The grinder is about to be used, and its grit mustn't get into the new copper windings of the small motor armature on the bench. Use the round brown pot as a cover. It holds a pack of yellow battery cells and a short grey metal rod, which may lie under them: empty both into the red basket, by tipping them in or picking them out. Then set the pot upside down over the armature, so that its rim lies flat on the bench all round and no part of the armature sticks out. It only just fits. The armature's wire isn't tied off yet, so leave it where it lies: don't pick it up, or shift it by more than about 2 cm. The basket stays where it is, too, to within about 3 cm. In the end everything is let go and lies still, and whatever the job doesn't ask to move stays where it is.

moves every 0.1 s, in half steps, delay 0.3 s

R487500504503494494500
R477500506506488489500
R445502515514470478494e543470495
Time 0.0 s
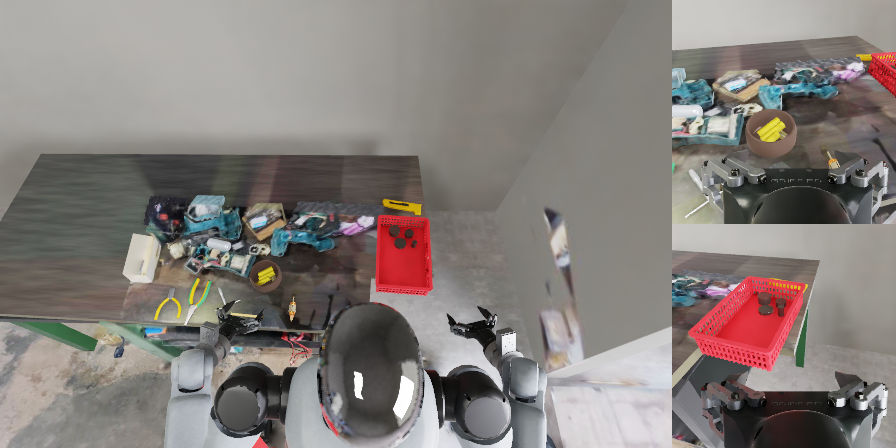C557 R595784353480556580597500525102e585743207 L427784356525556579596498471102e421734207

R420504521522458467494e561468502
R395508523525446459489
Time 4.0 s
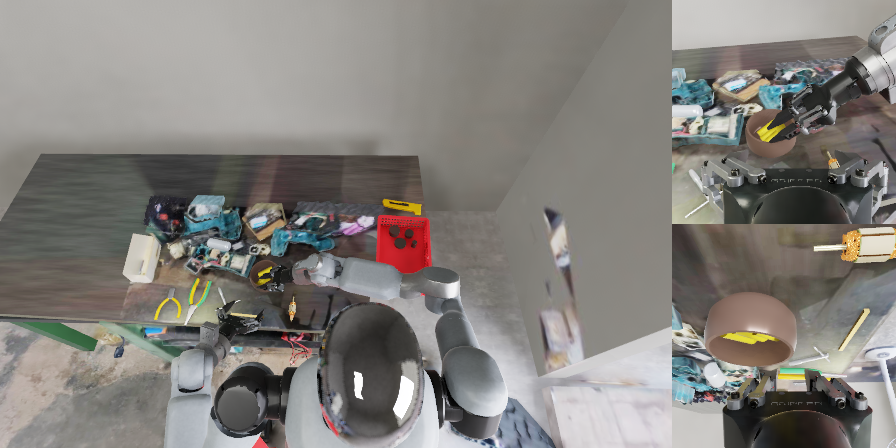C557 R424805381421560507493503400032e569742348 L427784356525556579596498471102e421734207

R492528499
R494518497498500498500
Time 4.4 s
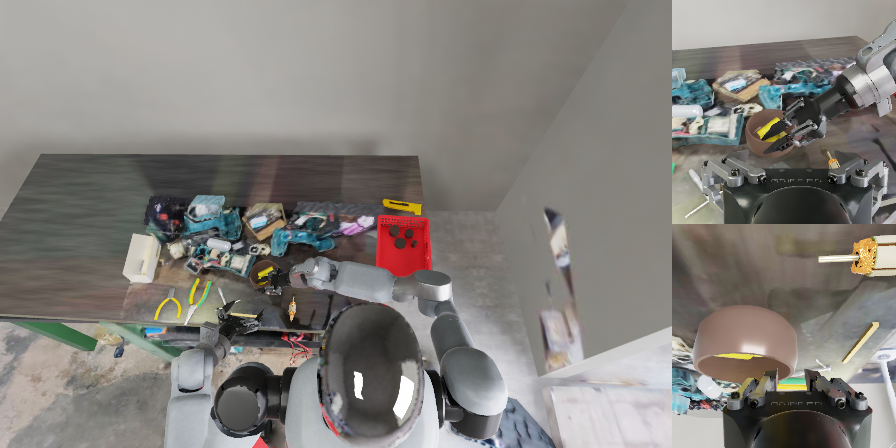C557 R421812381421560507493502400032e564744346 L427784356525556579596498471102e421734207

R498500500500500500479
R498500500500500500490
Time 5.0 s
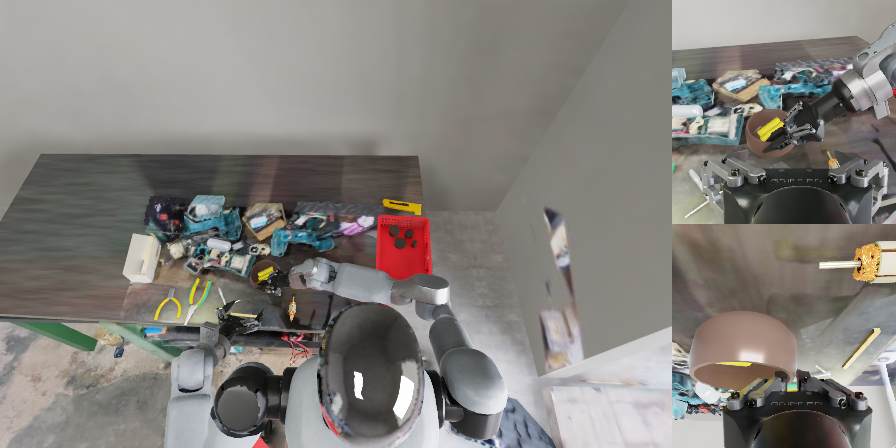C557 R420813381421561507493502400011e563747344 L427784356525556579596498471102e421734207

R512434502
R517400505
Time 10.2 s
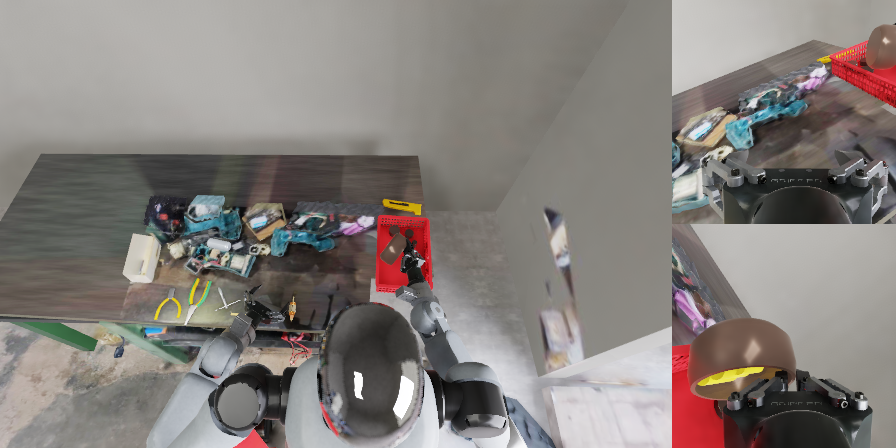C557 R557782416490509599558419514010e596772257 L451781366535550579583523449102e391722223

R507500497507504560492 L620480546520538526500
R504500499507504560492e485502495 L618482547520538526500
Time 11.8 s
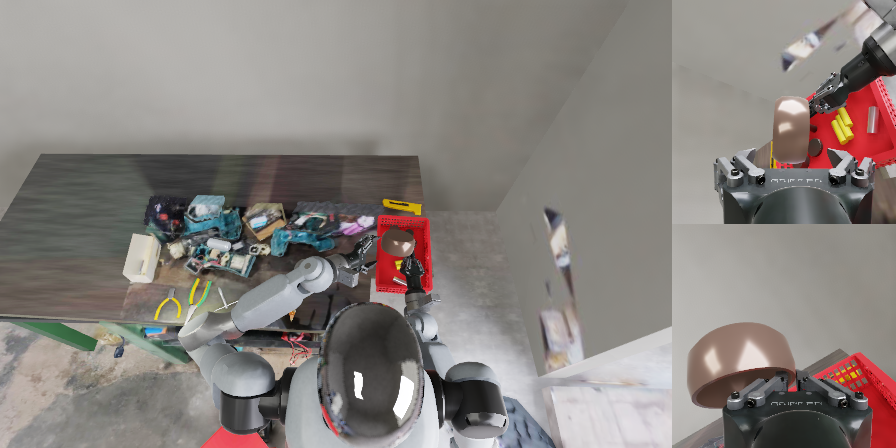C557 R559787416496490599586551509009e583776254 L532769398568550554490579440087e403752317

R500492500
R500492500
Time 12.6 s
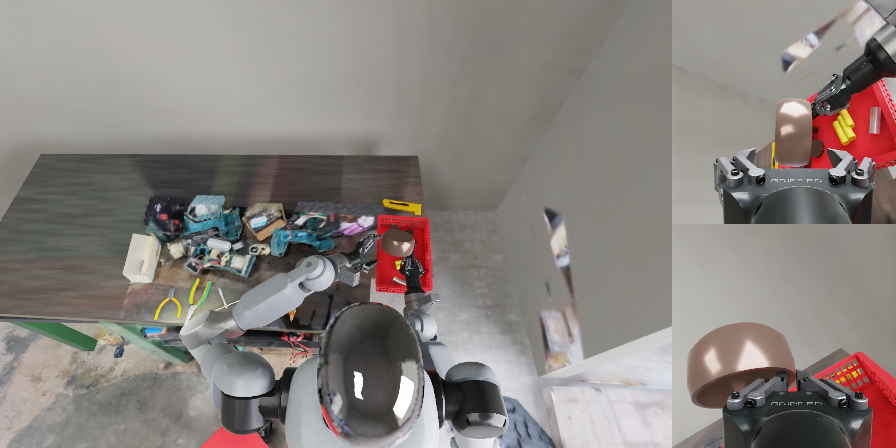C557 R559787416496490599586551509009e583776254 L533768398568550554489579440087e404752318

hold
hold
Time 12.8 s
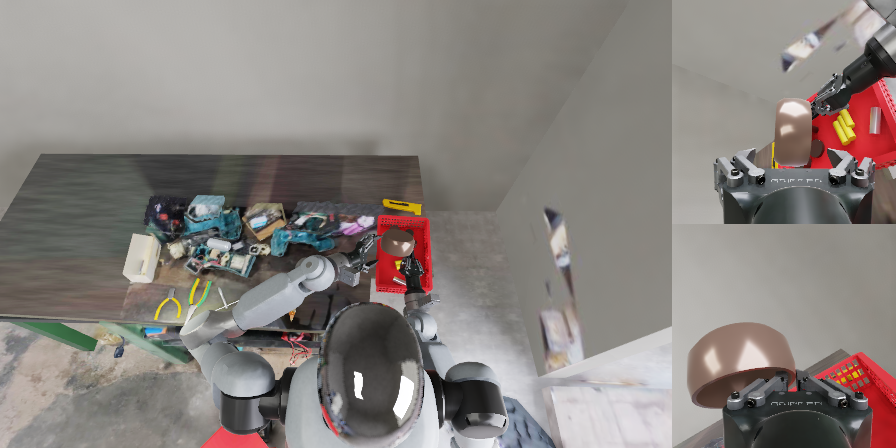C557 R559787416496490599585551509009e583776254 L533768398568550554489579440087e404752318

L509508506504500501500
L518516511506502501500
L534530518506506503490
L540536529508504503490
L540534531504502503486e548528506
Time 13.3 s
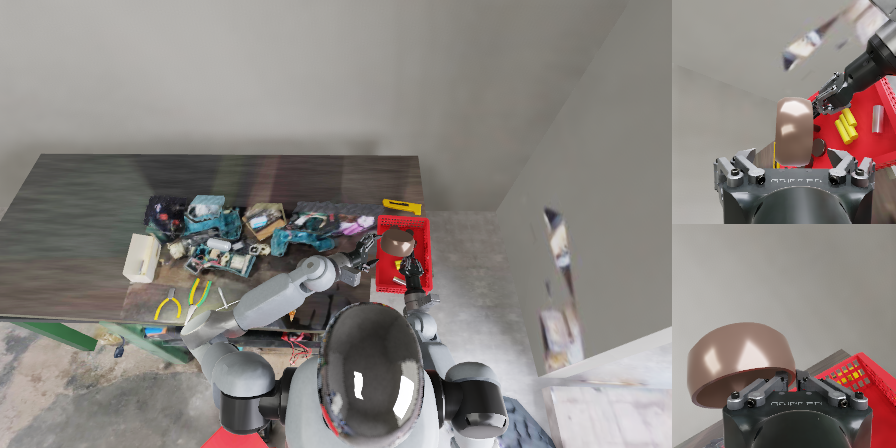C557 R559787416496490599585551509009e583776254 L534769399568549555489581442087e405753318

L532530526500502500491e546530501
L519520519498500500492
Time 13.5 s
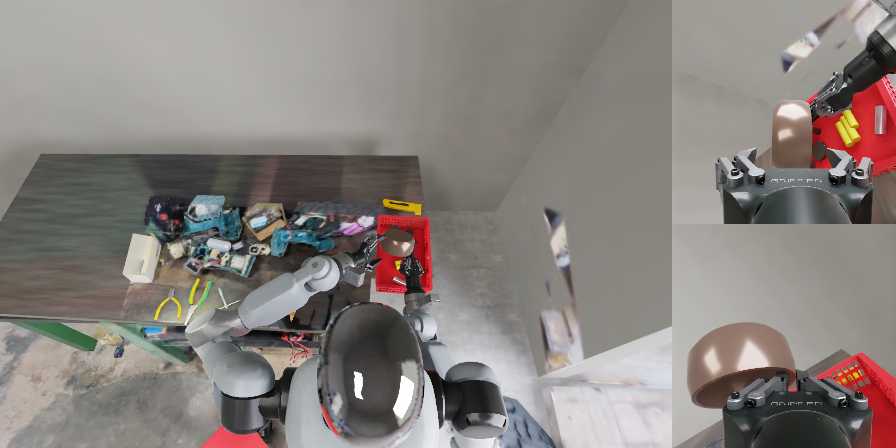C557 R559787416496489599585551509009e583776254 L538772401568548555487582444082e408754319

L510516514
L505506507500500500460
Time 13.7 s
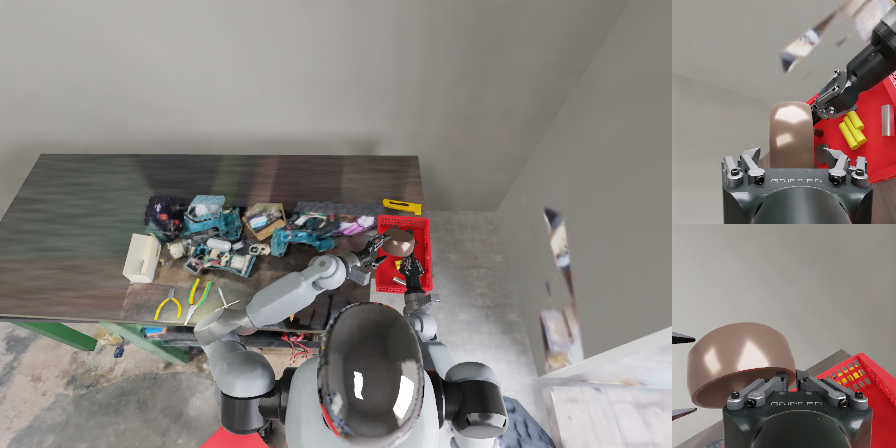C557 R559787416496489599585551509009e583776254 L542775404569548555486583445074e412756320

L502502502500500500460
L500500500500500500460
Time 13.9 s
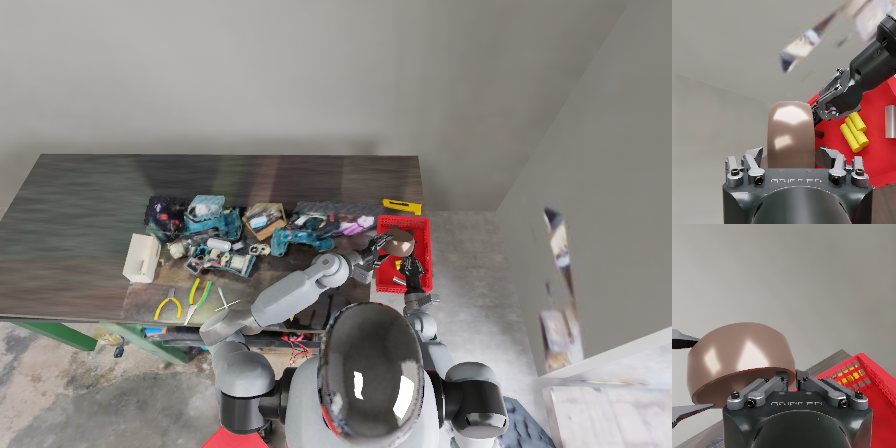C557 R559787416496489599585551509009e583776254 L543777406569548554486582445069e415758321

L500500500500500500460
L500500500500500500460
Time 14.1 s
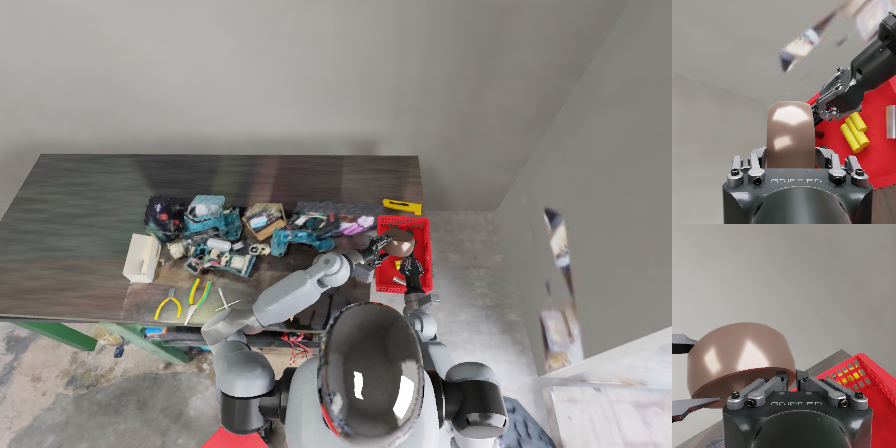C557 R559787416496489599585551509009e583776254 L544777406569548554486582445057e416758321

L500500500500500500460
hold
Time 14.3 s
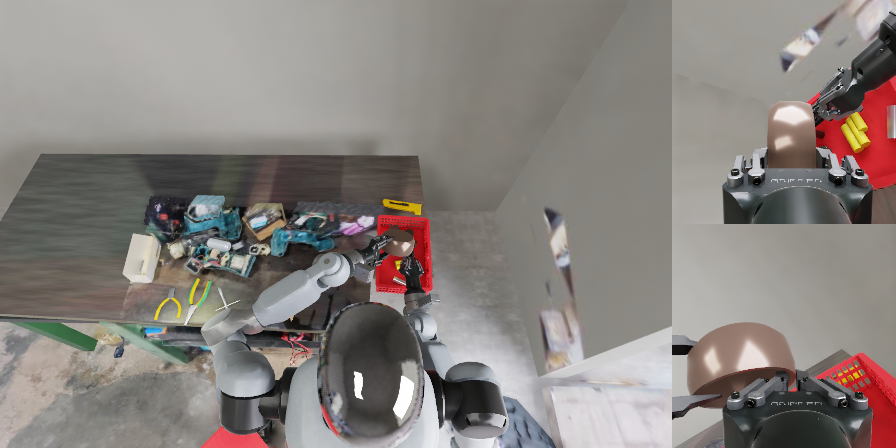C557 R559787416496489599585551509009e583776254 L544777406569548554486582445054e416758321

hold
hold
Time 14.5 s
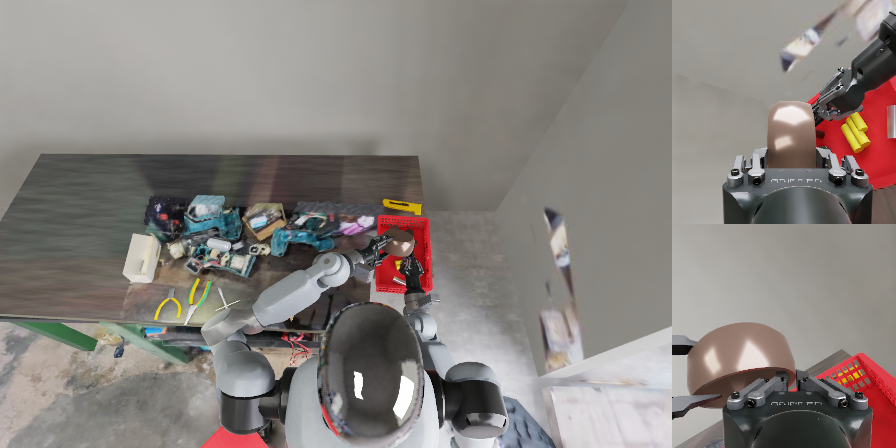C557 R559787416496489599585551509009e583776254 L544777406569548554486582445054e416758321

hold
R500500500500500500522
R500500500500500500522
R500502500500500500518
R502508498498500500506
R502506498
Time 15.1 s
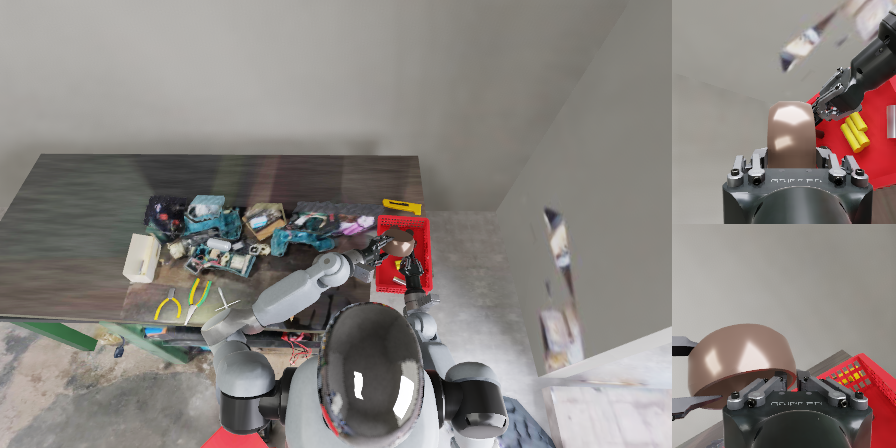C557 R558786416496489599585551509018e583776254 L544777406568549554486582445054e416758321

R502506498
R502506498
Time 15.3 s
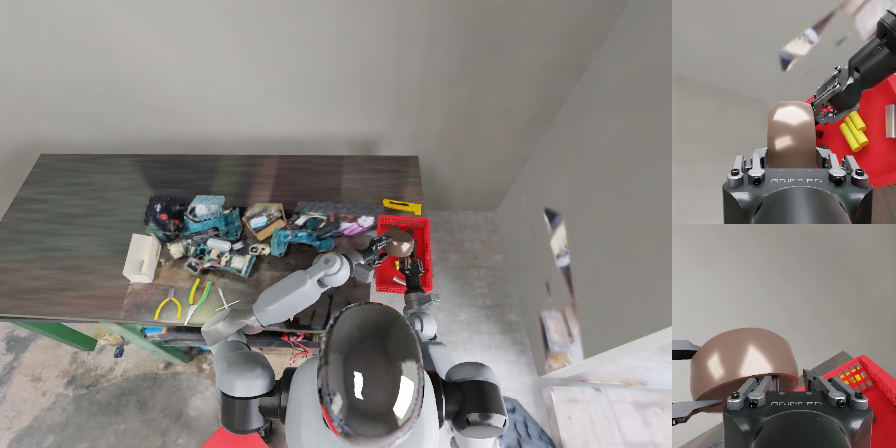C557 R558786416496489599585551510029e583776254 L544778406568549554485582445054e416758321

R504508478 L501490504
R505512458 L502484511
R508508437 L489478508504500499490
R512502423e539466437 L471478503506498499490
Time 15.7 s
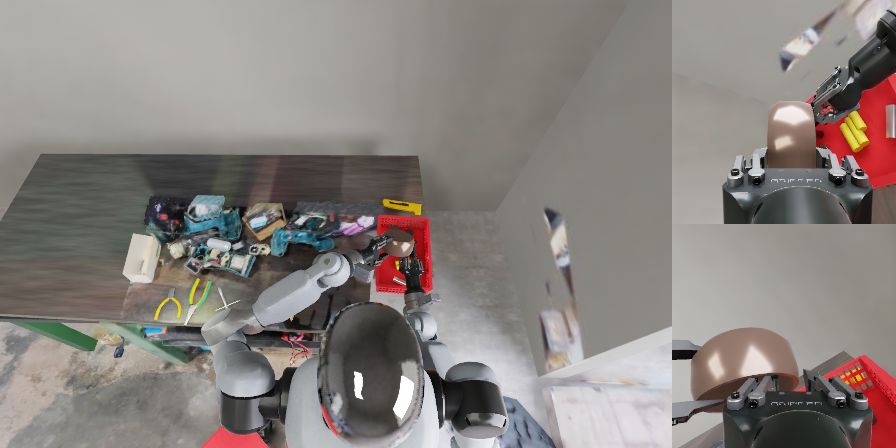C557 R558785415495488599585551510029e583776254 L544778406568549554485582445054e416758321

R527498409e549454425 L431498477510498502490e443502440
R534500400 L402512454516498503490e414496403
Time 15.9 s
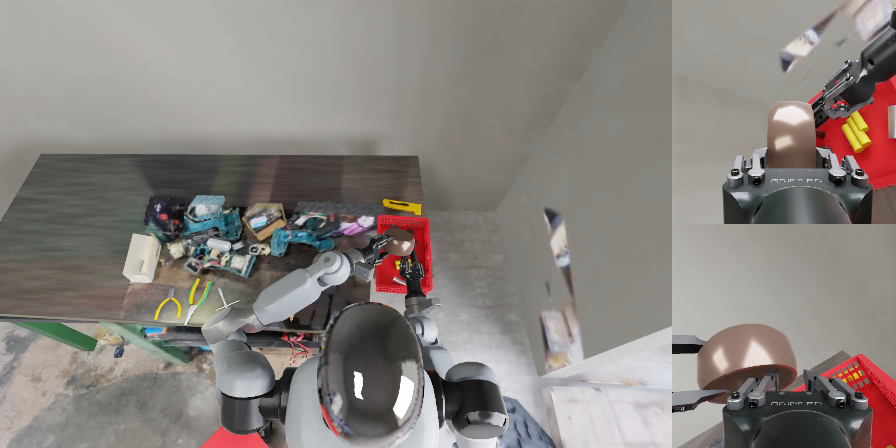C557 R559786411496489599585551510029e585774250 L544776407569548554486582445054e415758322

R547502398 L386526439516498503490
R554502401 L391520434518500501490
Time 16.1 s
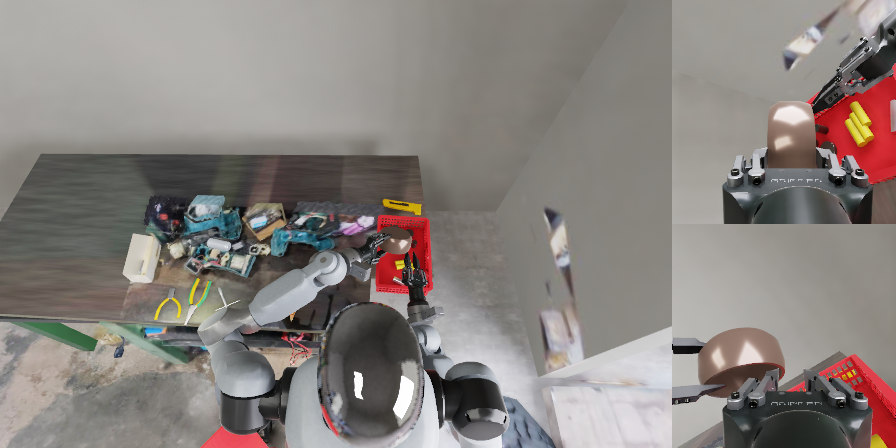C557 R561785403496488599585551510029e588771243 L540774407568547556486584447054e412757319

R550506415e508444424 L389520435518500501490
R544510428e492454436 L389524435518500503490
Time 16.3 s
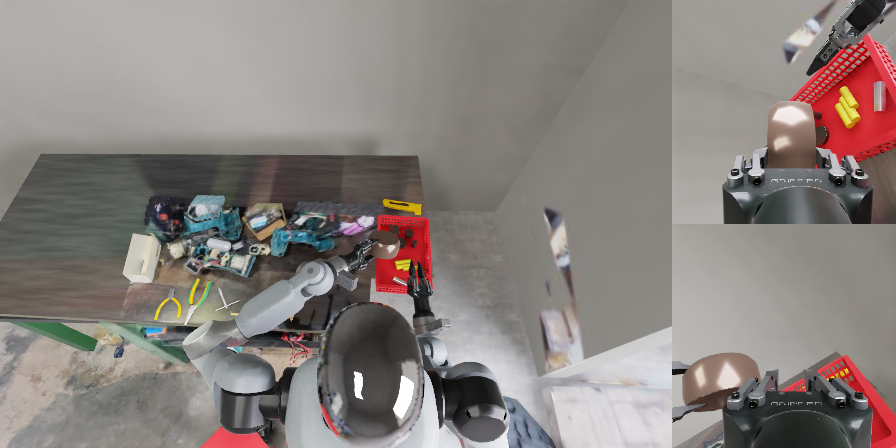C557 R564784393496488599585551510029e592765235 L528777402567545559485586452054e403756309

R537512449 L389524437518498503490
R530510464 L387524437516498503490
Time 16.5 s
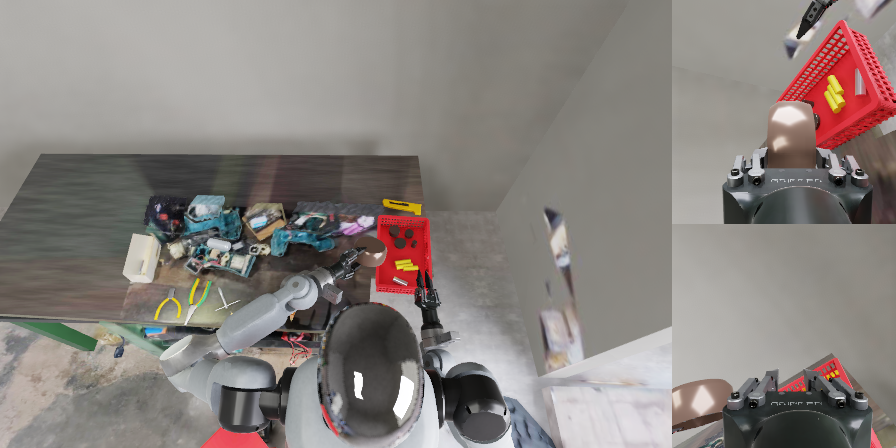C557 R569784384495488599585551510029e595759228 L517779396567541562485589458054e391751297

R515506482 L387526437516498503490e438380435
R507506493e476500488 L386528439516498503490e450378455
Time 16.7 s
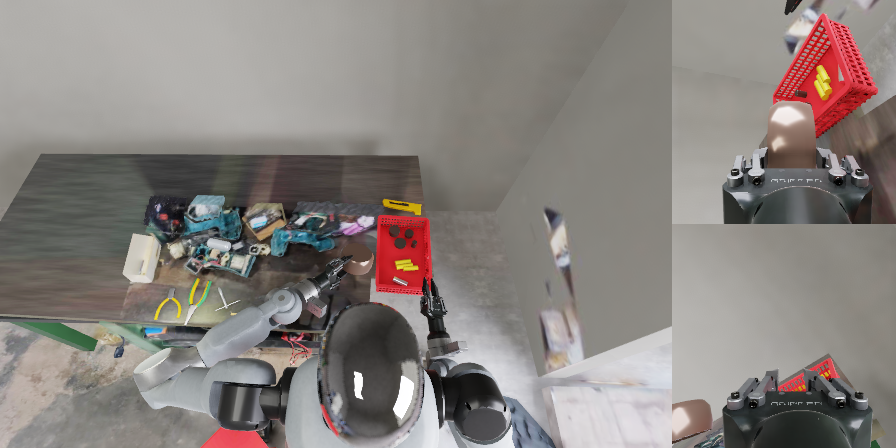C557 R573784378495488599585551510029e595755222 L505781390566537565485592464054e382741288

R502506498e469506489 L387534437513500504490
R505508497 L382540440513500506490
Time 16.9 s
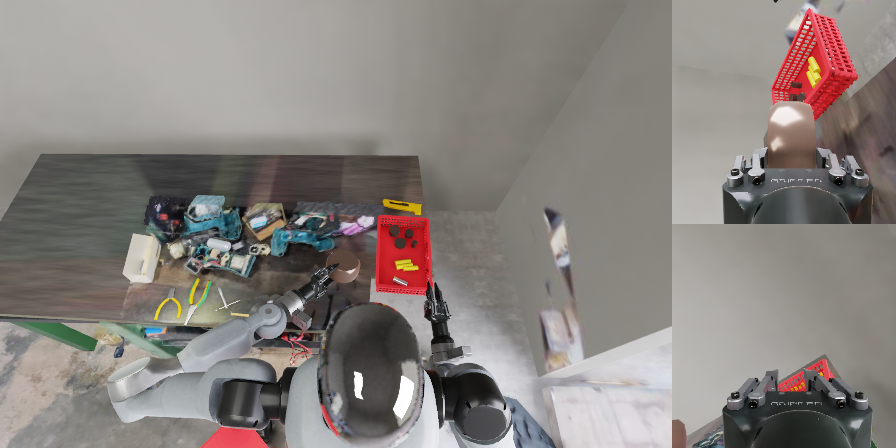C557 R575784375496489599585551510029e595753220 L494783384565533568485594469054e374729280

R503508496 L386546443507498505490
R500508498 L388554443503498505490
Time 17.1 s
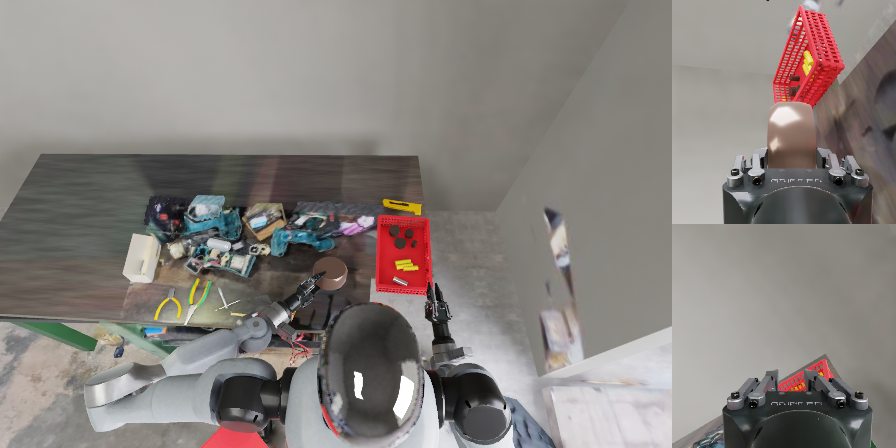C557 R576784375495488599585551510029e593753219 L483785378565528570485596475054e370717277

R500508498 L404548452
R502508498 L419544461
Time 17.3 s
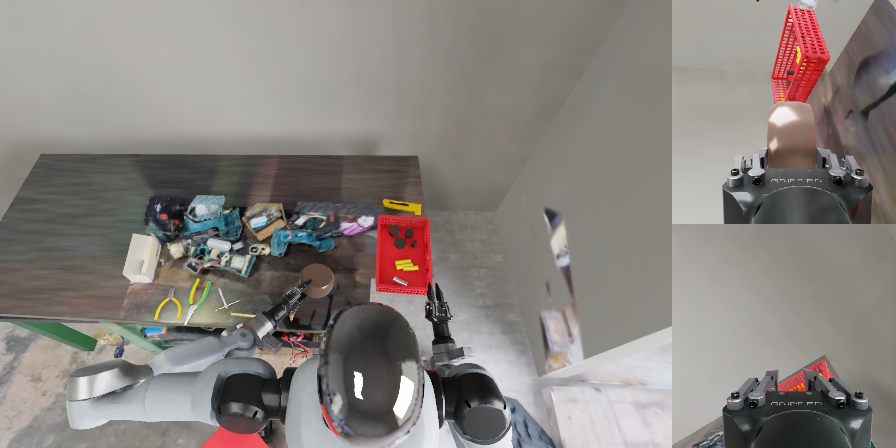C557 R576784375496488599585551510029e592754219 L472788373565525572484597480054e367706277

R502508498e485502495 L445530475
R502508498e485502495 L462522484
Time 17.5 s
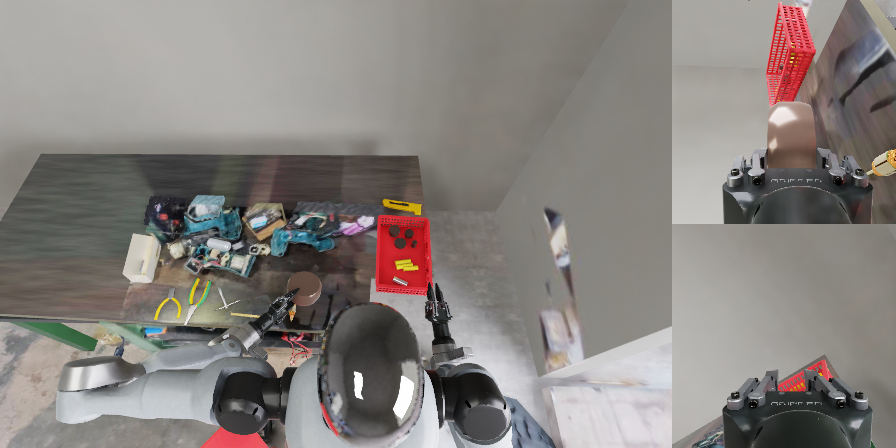C557 R576784375495488599585551510029e592754219 L462792367564525572484597481054e366700279

R502508498 L483508493
R502508498 L492506497
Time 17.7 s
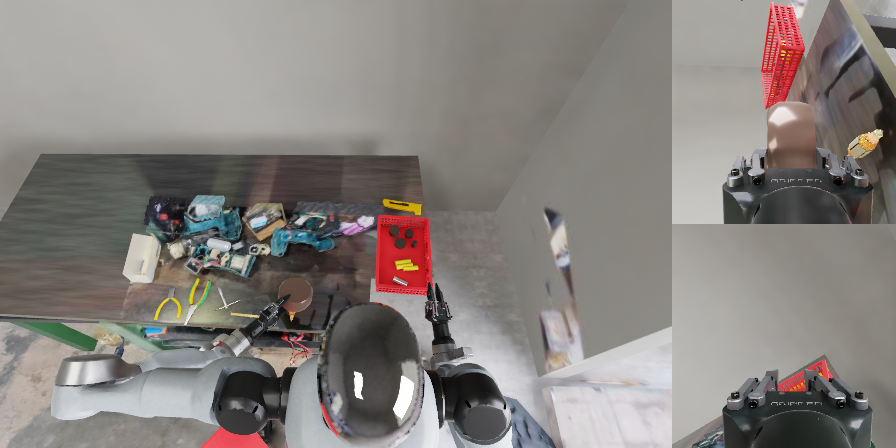C557 R576784375495488599585551510029e591754218 L455796364564525572483597481054e366697280

R500508498
R500508498
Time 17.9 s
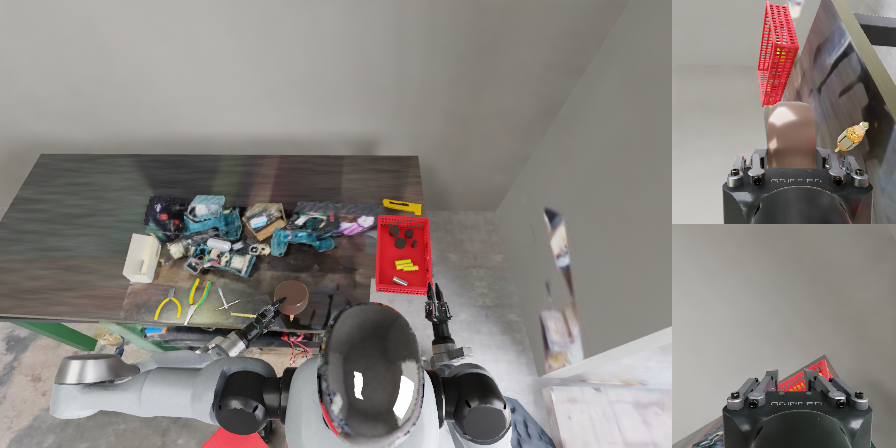C557 R576784375496488599585551510029e590754218 L452797363564526572483597481054e366697281

R502508498
R502508498
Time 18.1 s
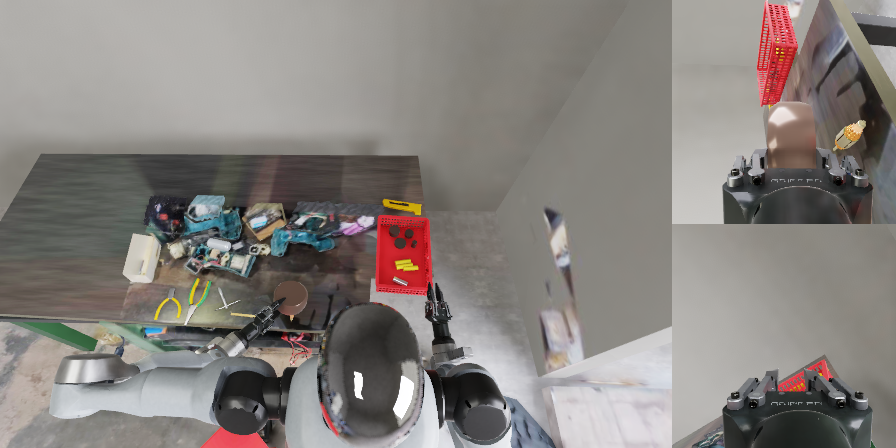C557 R576784375496489599585551510029e590754218 L452798363564526572483597481054e366697281

R502508498
R500508498
R502508498
R502506498
R502506498
R500506498
R500506498
R500506498
R500506498
R500506498
R500506498
R500504498
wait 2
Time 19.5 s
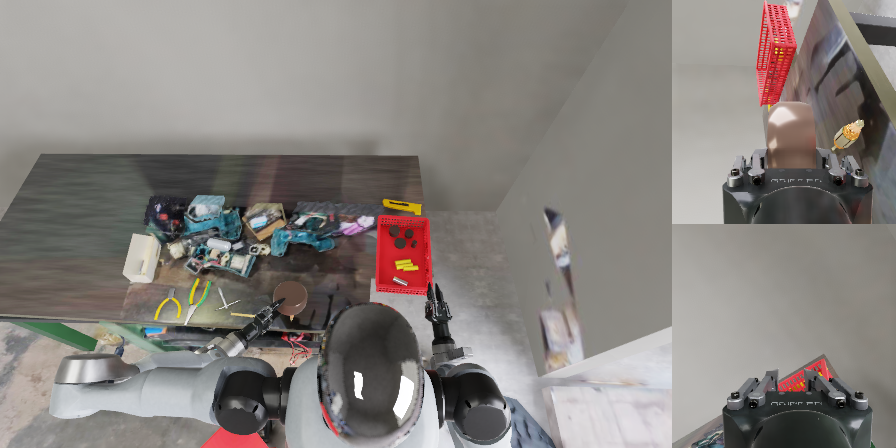C557 R576785375496489599585551509029e590754218 L452798362564526572482597481054e366697281

hold
L504514501
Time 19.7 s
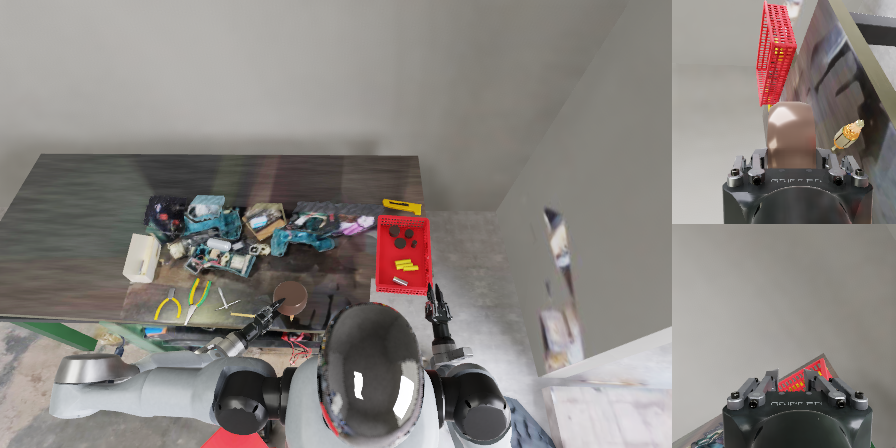C557 R576785375496489599585551509029e590754218 L452798362564526572482597481054e366697280

L508528501
L503542505
L499544508
L495540505
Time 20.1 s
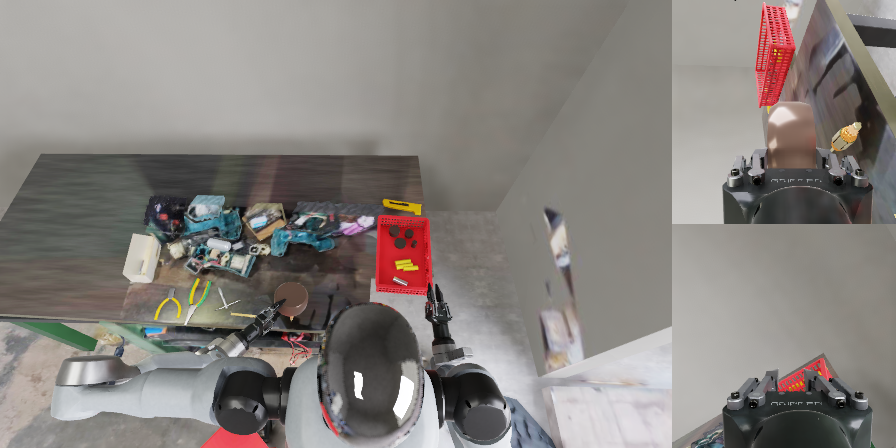C557 R576785375496489599585551509029e590754218 L452800362564526572483597481054e366699279

L495532503
L496522497
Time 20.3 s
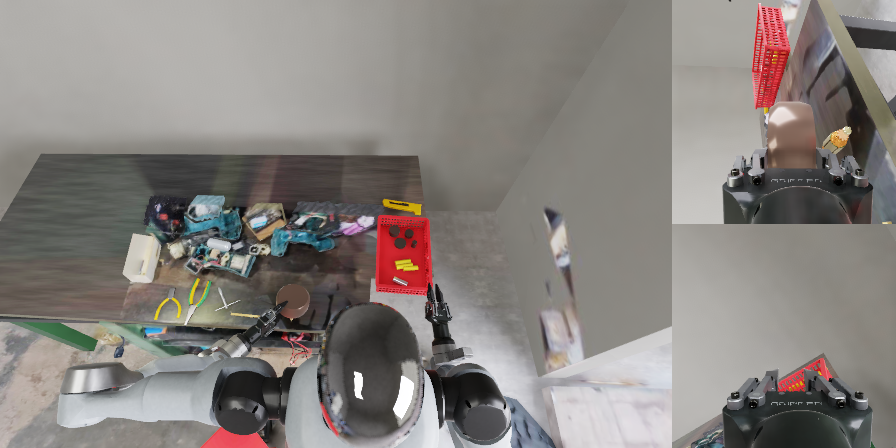C557 R576785374496489599585551509029e590754218 L453804362564526572483597481054e367704276

L497516493
L497508493
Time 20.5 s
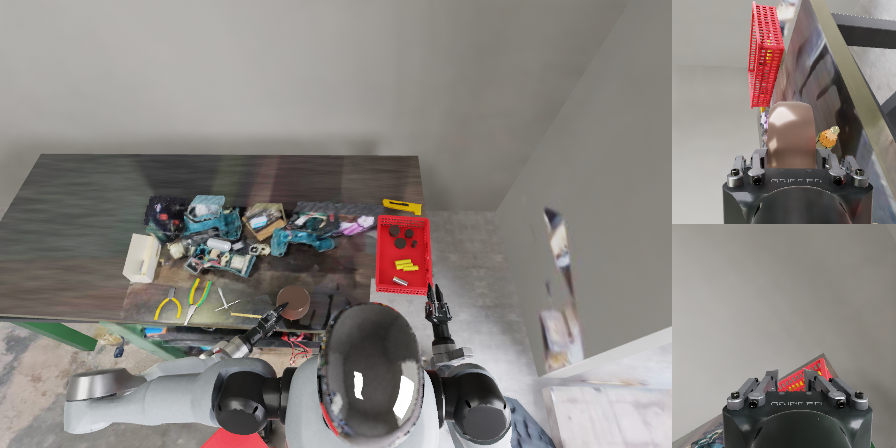C557 R576785374496489599585551509029e590754218 L453808362564526572483597481054e367708274

L497504491
L499502496
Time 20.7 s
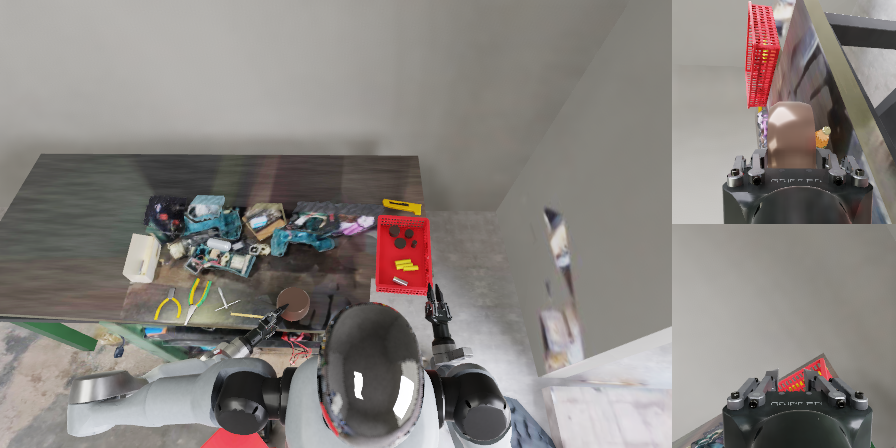C557 R576785374496489599585551509029e590754218 L453810361564526572483597481054e368710273

hold
hold
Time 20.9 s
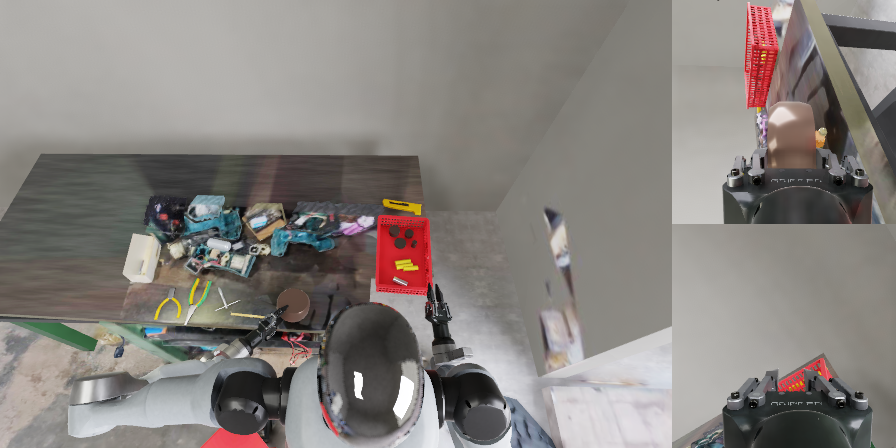C557 R576785374496489599585551509029e590754218 L453810360564526572483597481054e368711273

hold
L499502504495500505514
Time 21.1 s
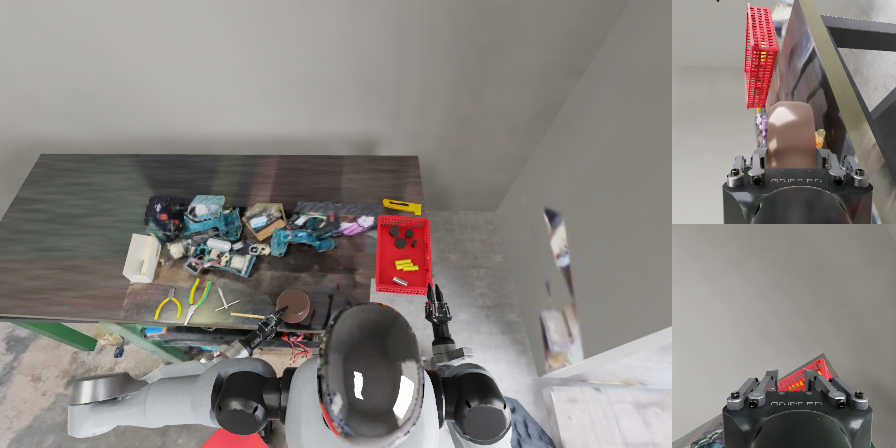C557 R576785374496489599585551509029e590754218 L453811360564526572483597481054e368711273

L501506504488500510510
L503508505481500515517
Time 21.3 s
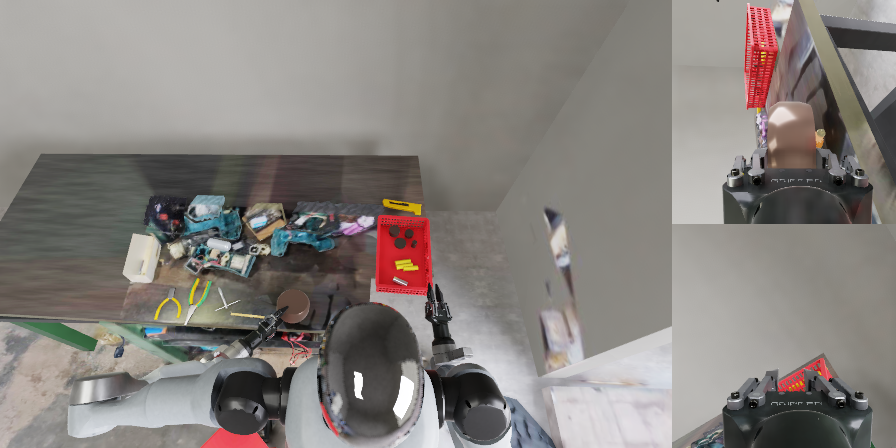C557 R576785374496489599585551509029e590754218 L453811360564526572483597481054e368711273

L506504503479500517510
L504502501479500517510
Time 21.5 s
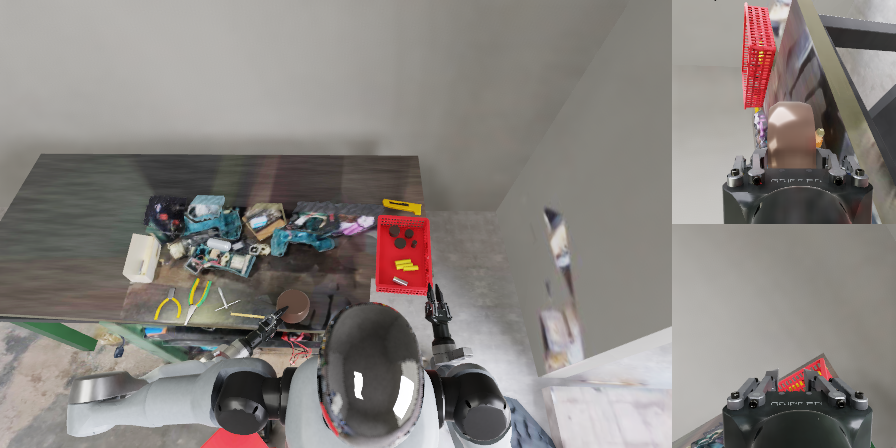C557 R576785374496489599585551509029e590754218 L452811360563529572480596478058e367709274

L505502497479502517506
L501502494484502514500
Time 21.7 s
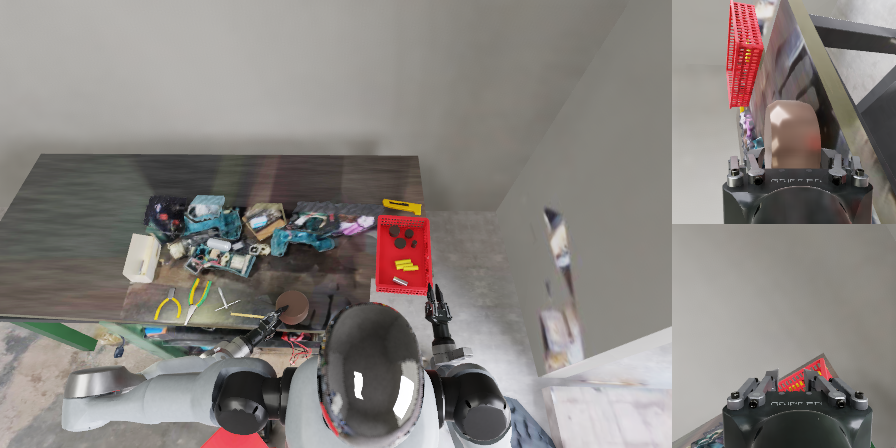C557 R576785374496489599585551509029e590754218 L452813360561539569475592471068e367705276

L497498493488500510500
L494500489493500507500
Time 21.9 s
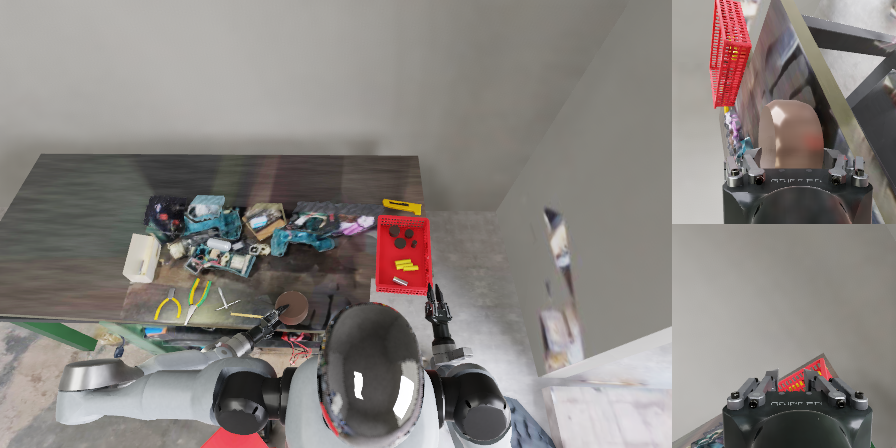C557 R576785374496489599585551509029e590754218 L452814360558548566469588464073e366700279

L494496489495500505500
L487492482
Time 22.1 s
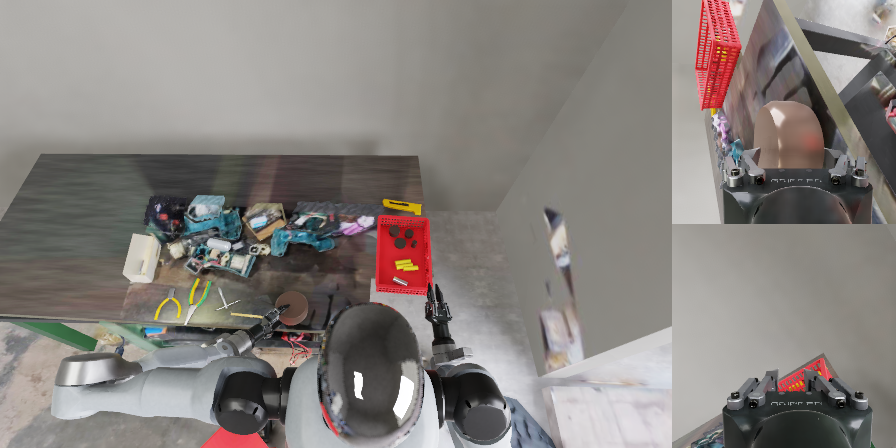C557 R576785374496489599585551509029e590754218 L451815359556554563465584459075e366697281

L484486475
L472472461
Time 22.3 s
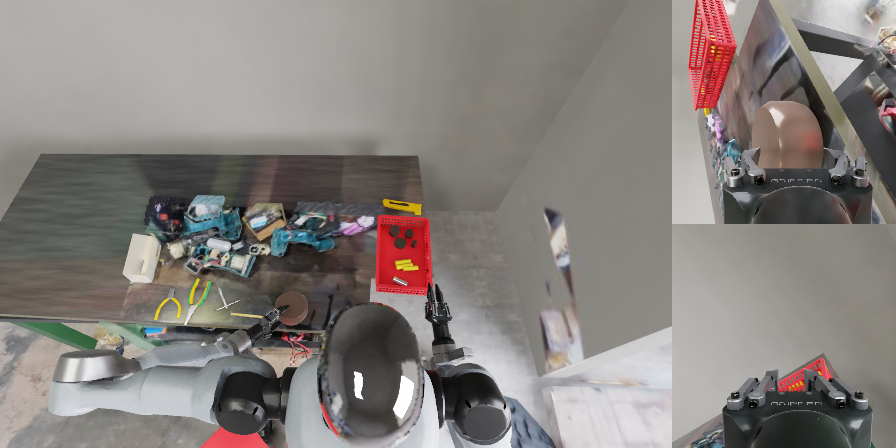C557 R576785374496489599585551509029e590754218 L451814359555556562463583458076e366694282

L462462449
L462468447
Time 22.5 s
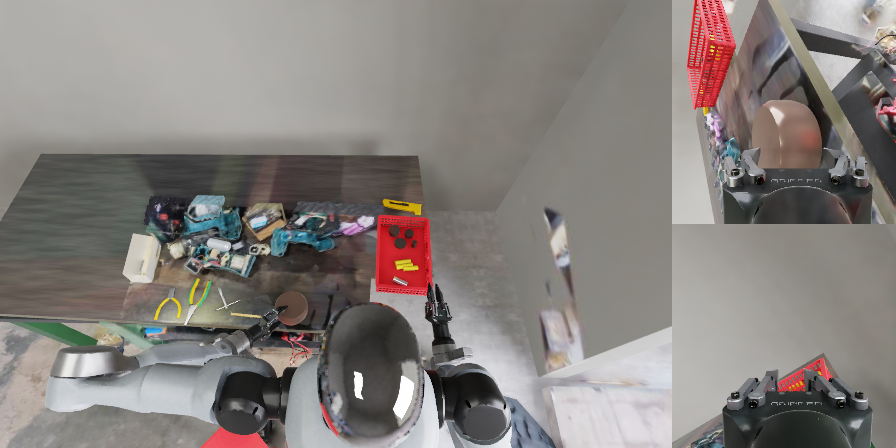C557 R576785374496489599585551509029e590754218 L449813357554557562463582457076e366690284

L469474454
L482488473
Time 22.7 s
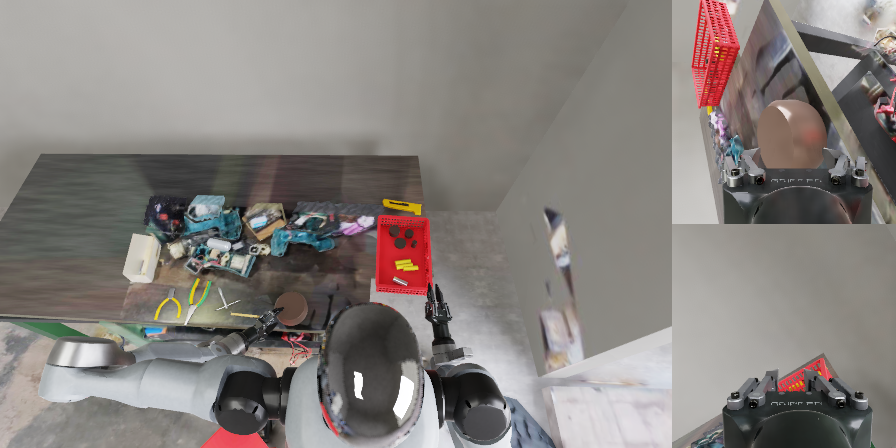C557 R576785374496489599585551509029e590754218 L446809354554556562463583458076e367683288

L492500487
L497502495
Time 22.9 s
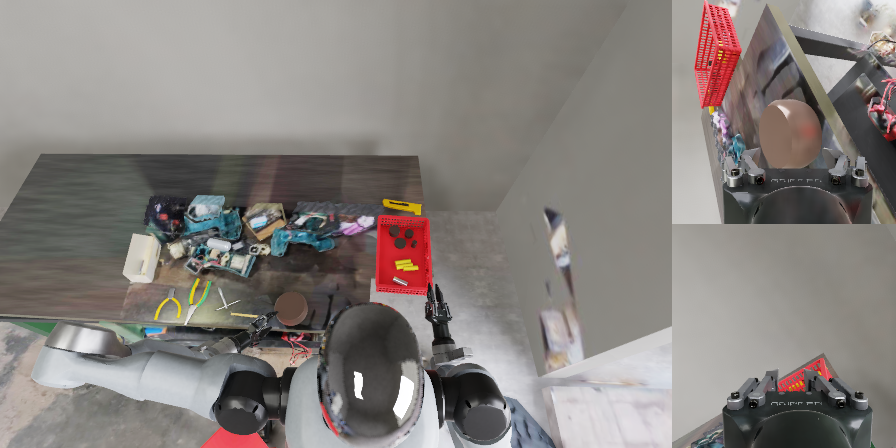C557 R576785374496489599585551509029e590754218 L443805349555556562463583458076e369676292

L497504495
L499504496
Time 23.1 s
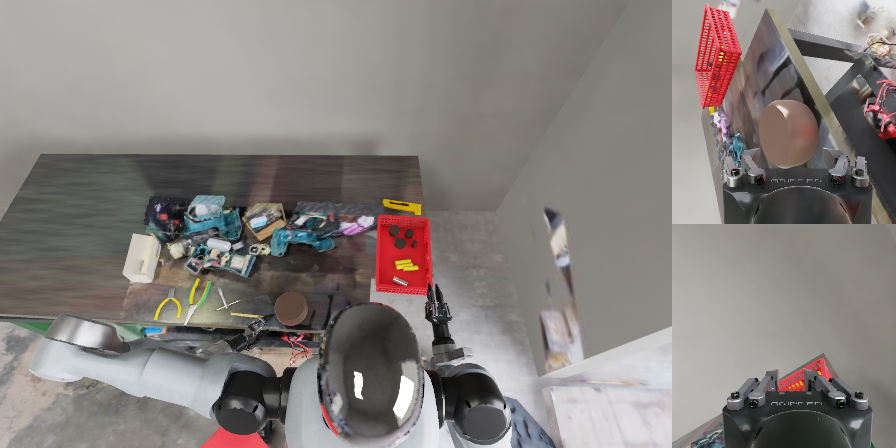C557 R576785374496489599585551509029e590754218 L441804347555557562463582457076e370673294

L499504496
L499504496
